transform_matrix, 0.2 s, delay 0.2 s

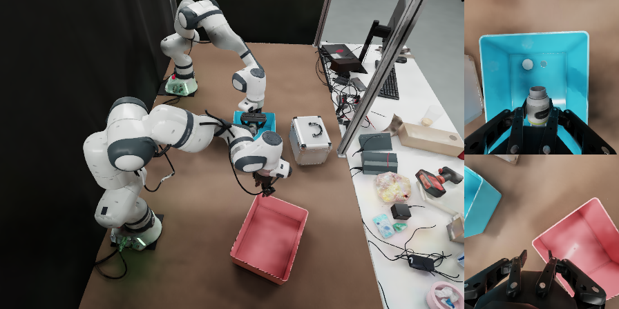R 511 -369 173, -2 2 -100, 55 -83 -3, 53. L 464 40 116, 0 -10 -99, -100 2 0, 47. Camera 431 -981 1180, -5 62 -78, 100 8 0
right matrix: 0.835 0.550 -0.019 0.511 0.550 -0.835 0.018 -0.369 -0.006 -0.026 -1.000 0.173; gripper: 0.053
left matrix: -0.022 -1.000 -0.005 0.464 -0.994 0.022 -0.104 0.040 0.104 0.003 -0.995 0.116; gripper: 0.047

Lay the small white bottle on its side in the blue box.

right matrix: 0.997 0.077 0.003 0.508 0.077 -0.996 0.052 -0.505 0.007 -0.052 -0.999 0.191
left matrix: -0.008 -1.000 0.000 0.476 -1.000 0.008 0.006 0.033 -0.006 0.000 -1.000 0.042; gripper: 0.007
